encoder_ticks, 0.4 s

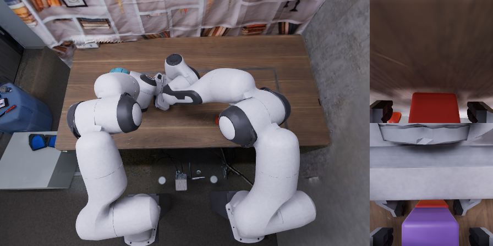R joints 9 45 20 -97 -21 138 2, 596 65 67, 0 0 -100, 99 -11 0, 78. L joints 7 49 -13 -102 -59 127 5, 594 81 17, -8 -79 -61, 100 -10 -1, 78. Camera 68 27 1041, 33 0 -94, -3 -100 -1
2156,2560,2278,948,1807,3619,2069,78,2124,2603,1903,886,1381,3493,2106,78

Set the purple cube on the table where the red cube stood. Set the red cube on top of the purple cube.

2156,2559,2278,948,1807,3619,2069,78,2130,2604,1899,889,1383,3490,2105,78
